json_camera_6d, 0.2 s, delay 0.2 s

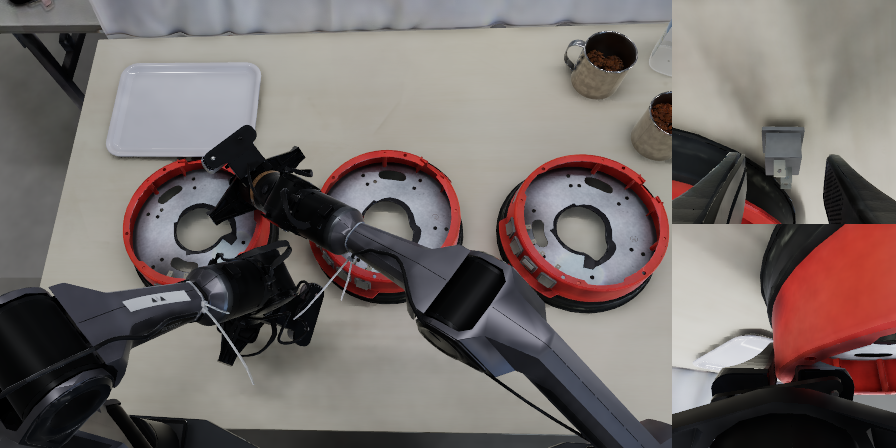R -145 -72 902, -40 -21 89, -76 61 -21, 11. L -133 128 831, -24 29 93, -31 88 -36, 40. Camera 853, -7 -38 -92
{"right": {"position": [-0.145, -0.072, 0.902], "rotation": [0.502, 0.764, 0.404, -0.764, 0.611, -0.206], "gripper": 0.011}, "left": {"position": [-0.133, 0.128, 0.831], "rotation": [0.918, 0.378, 0.121, -0.314, 0.879, -0.360], "gripper": 0.040}}

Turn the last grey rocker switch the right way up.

{"right": {"position": [-0.144, -0.067, 0.910], "rotation": [0.515, 0.761, 0.395, -0.757, 0.620, -0.206], "gripper": 0.000}, "left": {"position": [-0.134, 0.128, 0.836], "rotation": [0.918, 0.377, 0.120, -0.315, 0.881, -0.353], "gripper": 0.034}}
